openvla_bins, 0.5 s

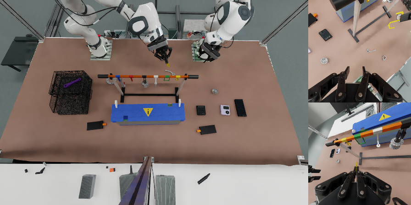R 89 -287 873, 39 70 60, -91 19 38, 4. L 350 -318 903, -20 28 94, -76 -65 3, 48. Camera 1050, 0 -31 -95

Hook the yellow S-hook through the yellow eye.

137 141 128 103 115 142 0 167 138 135 127 157 120 141
